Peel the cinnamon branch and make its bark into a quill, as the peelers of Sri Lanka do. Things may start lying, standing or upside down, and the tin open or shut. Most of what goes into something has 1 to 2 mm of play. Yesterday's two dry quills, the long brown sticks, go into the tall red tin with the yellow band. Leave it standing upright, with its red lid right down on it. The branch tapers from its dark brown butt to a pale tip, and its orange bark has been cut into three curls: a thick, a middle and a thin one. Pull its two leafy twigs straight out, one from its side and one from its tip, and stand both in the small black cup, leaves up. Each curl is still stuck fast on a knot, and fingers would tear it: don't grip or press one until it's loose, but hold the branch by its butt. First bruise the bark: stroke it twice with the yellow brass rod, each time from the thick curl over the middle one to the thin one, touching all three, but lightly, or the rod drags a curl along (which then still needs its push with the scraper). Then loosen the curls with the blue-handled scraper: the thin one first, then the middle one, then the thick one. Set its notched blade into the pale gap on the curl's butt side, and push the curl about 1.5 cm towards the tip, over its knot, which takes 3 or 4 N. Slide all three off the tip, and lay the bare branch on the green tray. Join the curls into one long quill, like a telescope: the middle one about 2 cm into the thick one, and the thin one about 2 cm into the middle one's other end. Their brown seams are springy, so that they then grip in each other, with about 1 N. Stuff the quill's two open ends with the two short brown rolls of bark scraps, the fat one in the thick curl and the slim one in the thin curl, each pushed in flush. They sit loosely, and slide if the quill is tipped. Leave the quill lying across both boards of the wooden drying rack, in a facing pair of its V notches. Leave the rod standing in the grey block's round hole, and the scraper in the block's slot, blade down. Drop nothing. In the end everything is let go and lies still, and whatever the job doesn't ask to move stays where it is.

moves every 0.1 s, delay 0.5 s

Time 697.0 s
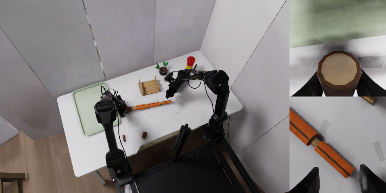C558 R536807440466594497555522581042 L466823421544589508480501598034

R494507499508474498500
R496505501505482498500
R496505501505484498500
R496505500505483499500
R497504499505484499500
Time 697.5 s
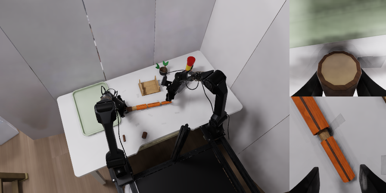C558 R535810437471596495525513596042 L466823421544589508480501598034

R496504500505484499500
R496505500505483499500
R496505501505485499500
R497503502504488499500
R497502504503493499500
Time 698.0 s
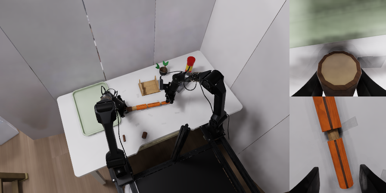C558 R533812435474596493499507600042 L466823421544589508480501598034

R498501505502497500500
R498500504
R498500504
R499500504
R499500504
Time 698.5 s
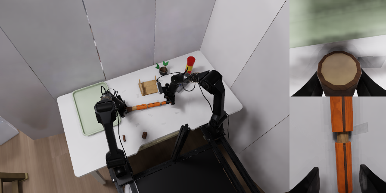C558 R532813434476597493481503598042 L466823421544589508480501598034

R499500504
R499500504
R499500504
R499500504
R499500503
R499501502
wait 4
